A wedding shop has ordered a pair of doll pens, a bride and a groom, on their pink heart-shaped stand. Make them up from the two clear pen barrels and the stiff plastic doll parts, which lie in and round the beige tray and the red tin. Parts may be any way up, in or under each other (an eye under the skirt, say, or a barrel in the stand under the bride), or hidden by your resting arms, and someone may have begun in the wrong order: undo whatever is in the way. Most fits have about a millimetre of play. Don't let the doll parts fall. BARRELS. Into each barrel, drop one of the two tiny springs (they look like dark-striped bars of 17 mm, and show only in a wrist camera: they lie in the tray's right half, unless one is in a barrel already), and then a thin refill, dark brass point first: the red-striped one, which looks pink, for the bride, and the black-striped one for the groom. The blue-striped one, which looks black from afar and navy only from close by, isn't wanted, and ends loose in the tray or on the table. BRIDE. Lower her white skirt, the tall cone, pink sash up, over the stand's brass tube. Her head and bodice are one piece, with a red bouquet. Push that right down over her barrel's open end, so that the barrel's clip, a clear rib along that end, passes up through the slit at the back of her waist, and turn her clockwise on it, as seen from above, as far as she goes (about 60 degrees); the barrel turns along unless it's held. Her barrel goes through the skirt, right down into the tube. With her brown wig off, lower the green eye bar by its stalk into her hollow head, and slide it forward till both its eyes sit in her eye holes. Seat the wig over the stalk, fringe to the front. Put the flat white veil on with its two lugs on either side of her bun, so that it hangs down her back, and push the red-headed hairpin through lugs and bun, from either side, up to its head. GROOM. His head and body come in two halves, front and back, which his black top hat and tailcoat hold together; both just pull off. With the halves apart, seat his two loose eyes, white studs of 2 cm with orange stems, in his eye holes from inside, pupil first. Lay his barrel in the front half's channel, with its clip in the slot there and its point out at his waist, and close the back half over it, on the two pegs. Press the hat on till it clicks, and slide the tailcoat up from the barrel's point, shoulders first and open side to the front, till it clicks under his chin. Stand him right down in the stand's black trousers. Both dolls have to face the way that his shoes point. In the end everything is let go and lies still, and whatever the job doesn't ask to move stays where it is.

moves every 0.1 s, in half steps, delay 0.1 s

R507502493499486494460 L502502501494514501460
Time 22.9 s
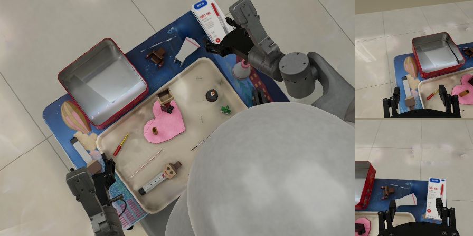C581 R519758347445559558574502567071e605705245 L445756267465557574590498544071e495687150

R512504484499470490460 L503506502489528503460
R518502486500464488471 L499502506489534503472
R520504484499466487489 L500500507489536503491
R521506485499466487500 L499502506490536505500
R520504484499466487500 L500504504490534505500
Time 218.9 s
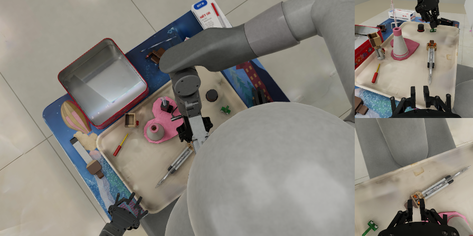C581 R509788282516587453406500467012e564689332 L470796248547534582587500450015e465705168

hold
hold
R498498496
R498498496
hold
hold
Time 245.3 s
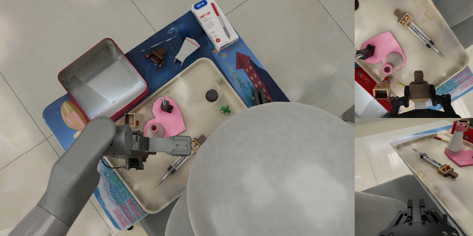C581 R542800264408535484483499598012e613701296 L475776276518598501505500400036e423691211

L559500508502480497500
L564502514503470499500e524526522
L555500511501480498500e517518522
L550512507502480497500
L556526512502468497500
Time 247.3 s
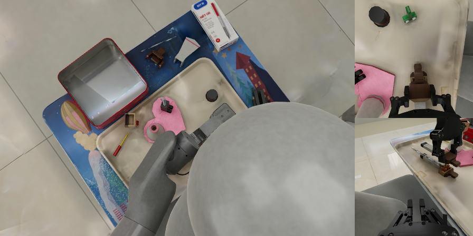C581 R542800264408535484483499598012e613701296 L507799283518597518569501428036e461718203

L508510503500494500500e531508489
L510508499498494496500
L504504500
hold
hold
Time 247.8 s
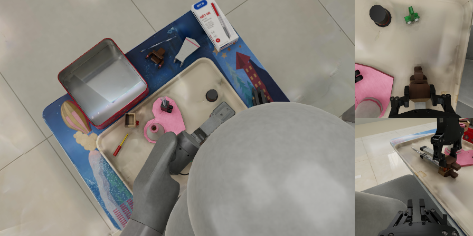C581 R542800264408535484483499598012e613701296 L508801283518597518572500431036e465719202

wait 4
L499504502
L499508502
L499512502
L499512502499500502500
L500510500
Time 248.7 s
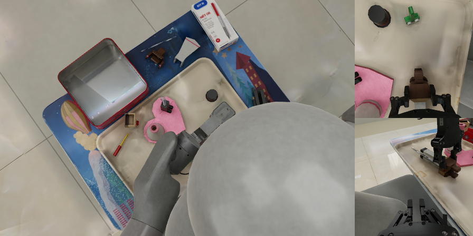C581 R542800264408535484483499598012e613701296 L508803283518597518572500431036e466719202

L500504500
Le509502494
Le509502494
L505500496
hold
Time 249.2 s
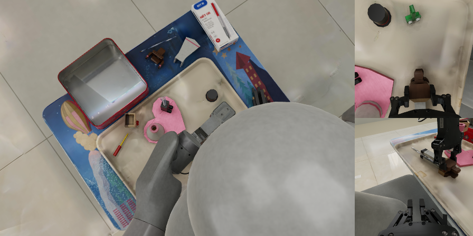C581 R542800264408535484483499598012e613701296 L508804283517597519572500431036e467719202

hold
hold
L498502499
hold
L500504500
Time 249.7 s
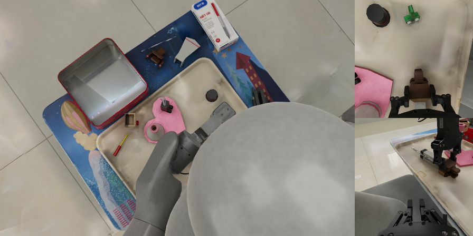C581 R542800264408535484483499598012e613701296 L508804283518597518572500431036e468719202

L501504498
L500504500
hold
L501504503e516502493
Le519502493
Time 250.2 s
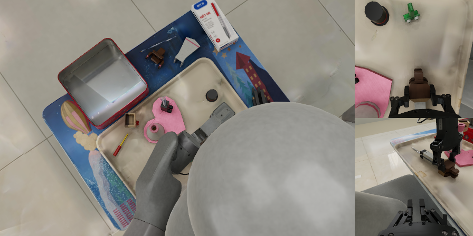C581 R542800264408535484483499598012e613701296 L508805283517597518572500430036e468719202

L504502498
hold
hold
hold
L501504498
L500508500
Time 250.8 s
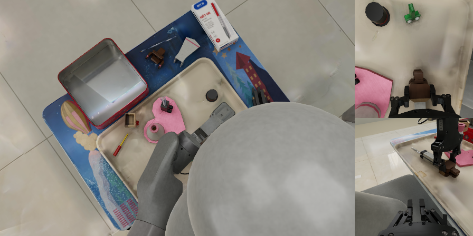C581 R542800264408535484483499598012e613701296 L508805283518597518572500431036e470720201

L500506500
hold
hold
hold
L499500502502500501514
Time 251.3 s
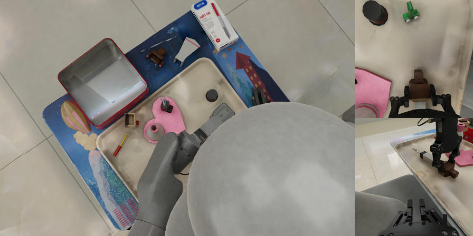C581 R542800264408535484483499598012e613701296 L508806283518597518572499430036e470720201

L499500502502500501513
L499500502500500500509
hold
hold
hold
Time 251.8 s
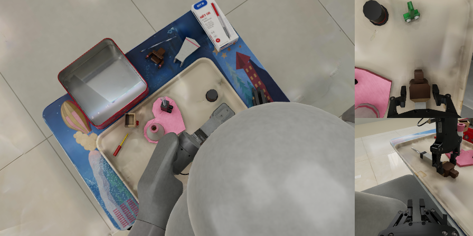C581 R542800264408535484483499598012e613701296 L508806283518597518572500430048e470720201

hold
L498476499
L498450496
L498438499
L498438499
L497440498
L498440496e489496491
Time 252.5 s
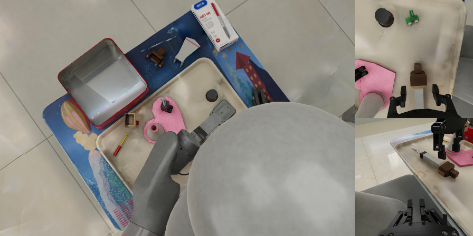C581 R542800264408535484483499598012e613701296 L507794282518597518572499431048e466719200

L499464497e501498491
L506488499
hold
hold
L480474506500516504500
L458448514498532511500
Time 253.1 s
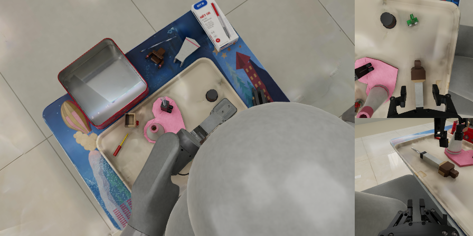C581 R542800264408535484483499598012e613701296 L507787282518597517570499429048e462717201

L434450530501536517500
L431462530499534516500
L452478520499522509500
L450490520499522509500
L442498518496528510500
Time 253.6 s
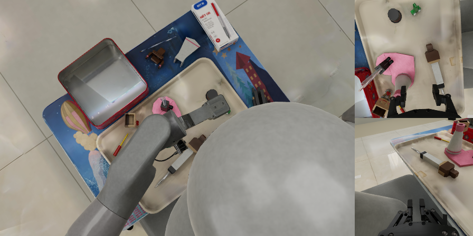C581 R542800264408535484483499598012e613701296 L495778287513598512549504413048e444710215

L445496520497520508500
L446500518497520508500e453458537
L438502520496528510500e448448545
L436500523499522513500
L445504520496520510500
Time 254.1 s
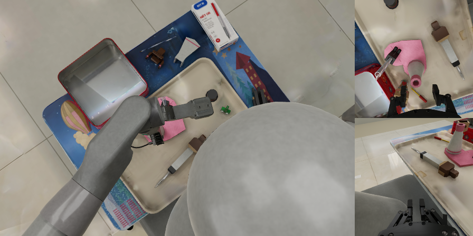C581 R542800264408535484483499598012e613701296 L481777292508599507528504404048e433701223

L447510516496524507500
L449508518496522507500e472458534
L471504505497512505500e474460531
L466506512500508507500
L473512509498510503500
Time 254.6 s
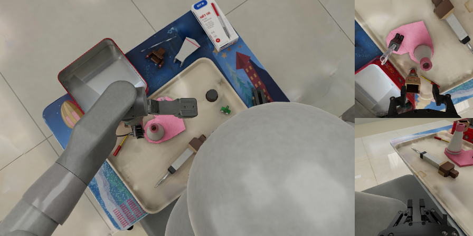C581 R542800264408535484483499598012e613701296 L471779295504600502511502401048e428693230

L475512510498510503500
L481510507498510503500e487472525
L485508505498508503500e486468526
L479504511501506506500
L486506508501506503500
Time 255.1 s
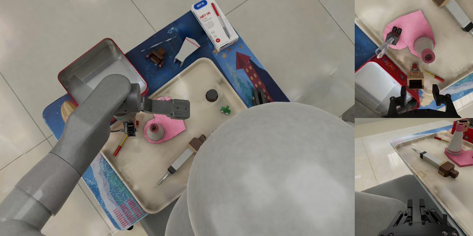C581 R542800264408535484483499598012e613701296 L466781297502600500503500400048e426689234

L488506504499506502500
L487506506501506503500e492478516
L490506505e491476518
L490502505
L496500502
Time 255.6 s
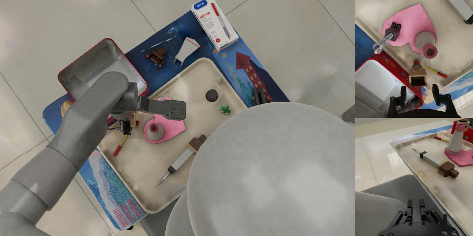C581 R542800264408535484483499598012e613701296 L464782298501600500499500400048e425686237

hold
hold
L500510500
L500518500
L499524497
L501524498
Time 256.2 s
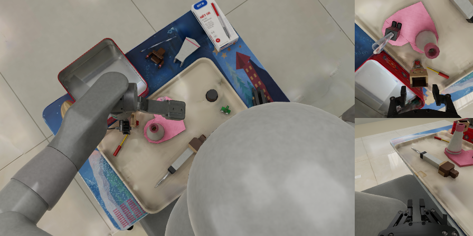C581 R542800264408535484483499598012e613701296 L463784298500600500499500400048e426686237

L501524498e505500510
L501524498e505498510
L496520500
L498518499
L501516498
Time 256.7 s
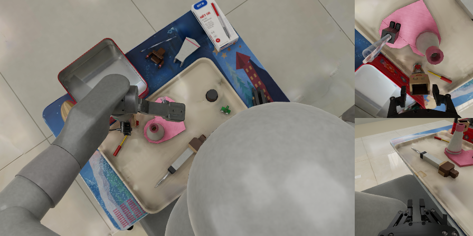C581 R542800264408535484483499598012e613701296 L463790298500600500499500400048e427687239

L501514498
L501512498
L501514498
L500512500
L498510499
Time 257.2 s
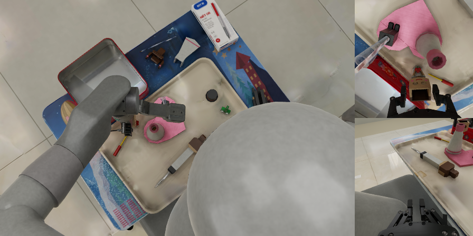C581 R542800264408535484483499598012e613701296 L464793298500600500499500400048e428688239

L498510499
L501506498500500500492
L501502498500500500492
L501502498500500500479
L501502498500500500483
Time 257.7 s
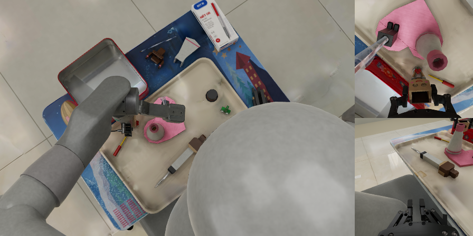C581 R542800264408535484483499598012e614701297 L463794298500600500499500400039e429689239

L501502498500500500489
L500502500500500500489
L500502500500500500489
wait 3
R492462505500504500509 L500472500
R485424512500506500509 L502442501501500498490
R470440529500512500506 L504424505505500489490
R453472541500520500500 L506424509509498482490
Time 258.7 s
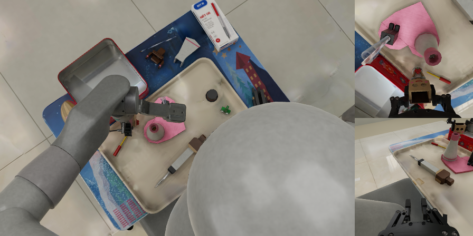C581 R540792266407535487486499599019e618696300 L464787298503600501499501400036e426686237

R445484543500520500500 L503428507509498482490
R447490543501520498500 L506428506509500482490
R446496544501520498500 L507424507509500482490
R446496542500520500500 L507426507508498484490
R443496542502520501500e495516482 L509428508508498484490
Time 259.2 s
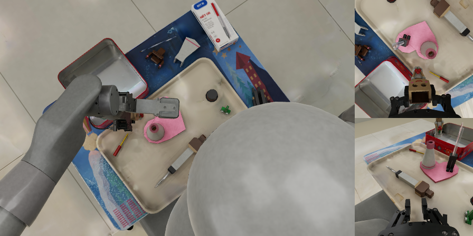C581 R528789277407537504504499600020e617695301 L467769299519598509501509400036e419679229

R442496544501522503500e492520479 L512428510508500484490
R447496540501522503500 L512430510507500485490e483472482
R445498539501520503500 L531452519502500497490e497480524
R443498542501520506500 L548474532498500511490
R446496542501520506500 L560484528495502511490
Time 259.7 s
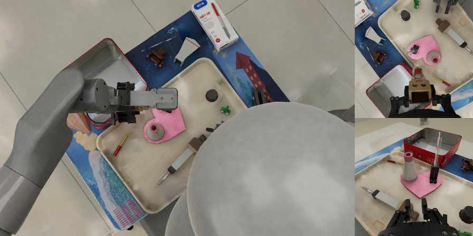C581 R514789288409535522523498597020e614700298 L473755303527595513504513401036e417675228

R447498543501520506500 L547490523492502516490
R445498543502520508500 L533496518490502520490
R448500541502518508500 L533496516490502520490
R468498525501512506500 L518498509494502513490e520466555
R477498521501510503500 L510498506496502510490e515460545
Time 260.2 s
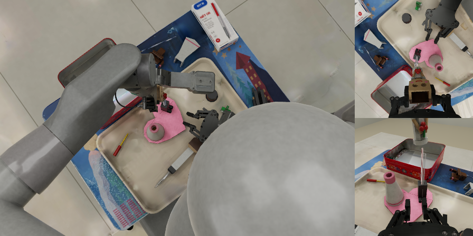C581 R501788298412530537539499592020e606707294 L484753308514599506501506400036e424673246

R475500522501510503500 L498498511497500512490
R475500522501508503500e486514482 L506498509495500511490
R479500518501508503500e489512484 L505498503495500508490
R485502512501508503500 L503498502496500507490e514472527
R486500508 L502498501497500505490e510468525
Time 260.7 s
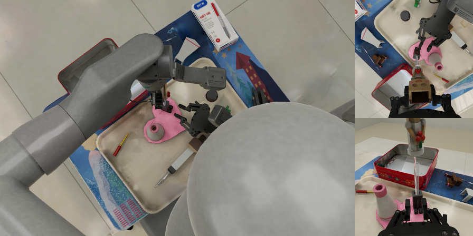C581 R496788303414527544546499589020e603710291 L486753309506600502501502400036e428668255

R489498510502504501500 L497498508500502507490
R491498511 L500498504
R489500507499504502500 L501498503498500503490
R489500510 L501498503497500505490e512478519
R491498506 Le512474519
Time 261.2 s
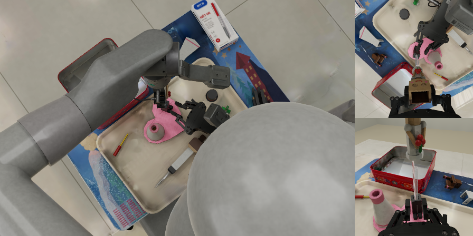C581 R493788304416527547548500588020e600711290 L486753310502600501501501400036e430663259

R494498506 L497498505
L495498504
hold
hold
hold
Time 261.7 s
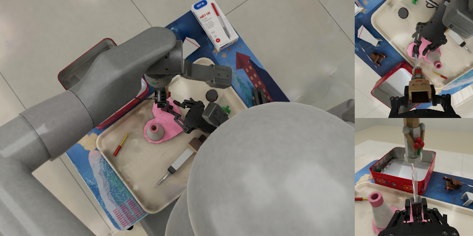C581 R492788305416526547549500587020e600711290 L486753310500600500500500400036e431661261

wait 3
L500510500499508502490
L501518498499518502490
L499522497499514502490
L498520499
L500514500
L500510500
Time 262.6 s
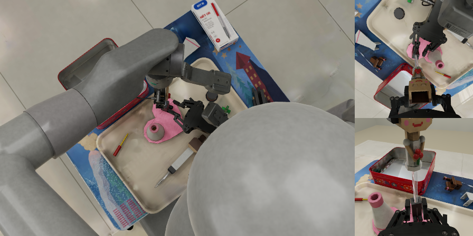C581 R492788305416526547549500587020e600711290 L486757310500600500492500400036e433661262

L500510500
L500510500
L500510500e502494504
L500508500501494498490e502496501
L497502501502488501490
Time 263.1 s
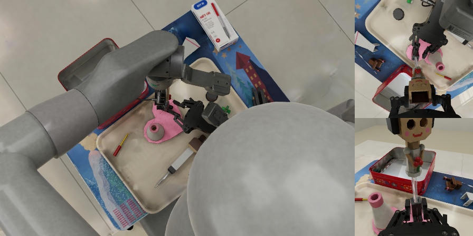C581 R492788305416526547549500587020e600711290 L486759310500600500493500400036e433662262

L497502501500486500490
L503502499501486498490
L502504501500504500490
L503504499500522500490
L498504499499528502490
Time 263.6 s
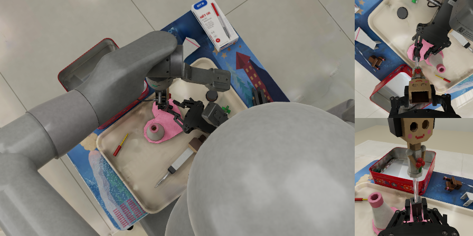C581 R492788305416526547549500587020e600711290 L486760310500600501496501400036e433662262

L498504496499528502490
L497504498500510500490
L498504496500492500490
L499504497498484499490
L503504499498486499490
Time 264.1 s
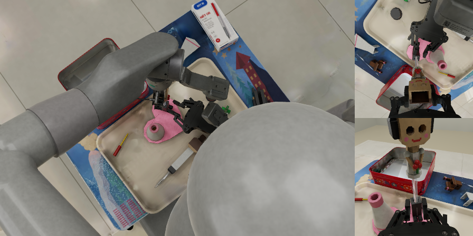C581 R492788305416526547549500587020e600711290 L486761310499600500487500401036e433661263

L502504501500492500490
hold
hold
hold
L502510501
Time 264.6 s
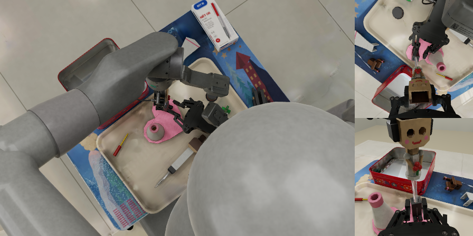C581 R492788305416526547549500587020e600711290 L486761310499600500492500400036e434662263

L502520501
L500526500
L499526497
L499516497
L499514497
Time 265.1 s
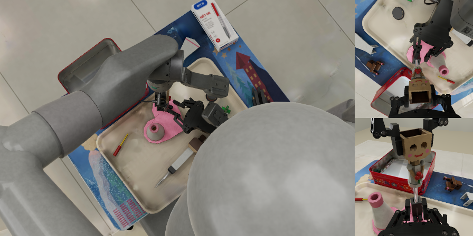C581 R492788305416526547549500587020e600711290 L486766310500600500492500400036e435665263

L500516500
L498516499
L498512499
L498512499e501518494
L500514500e501520494
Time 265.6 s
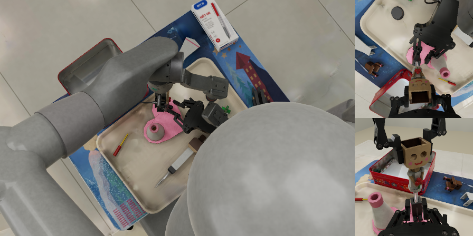C581 R492788305416526547549500587020e600712290 L486769310500600500491500400036e435667263

L500508496
L499504497
L499504497
L499502497
L499500497
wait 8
R489504507
R477508514
R475506517
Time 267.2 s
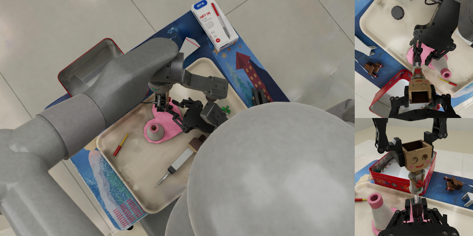C581 R491789306416526547549500587020e599712290 L486770310500600500492500400036e435669262

R483504513
R487504509
R490506508
R487504509
R487504509
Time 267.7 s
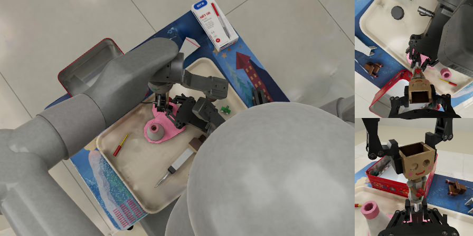C581 R487790309416526547549500587020e595713291 L486770310500600500492500400036e435669262

R491502506
R494502506
R495504504
R496502502501502498493
R499500502501502498493
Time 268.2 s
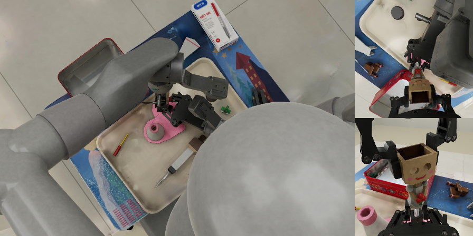C581 R485791310416527547549500587019e593714291 L486770310500600500492500400036e435669262

R500498500500500500482
R500500500500500500485
R500500500500500500493
R502500501500500500493
R502500501500500500493
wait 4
R501500498500486500493 L500500500502516501490
R499500497500470500493 L500500500502532501490
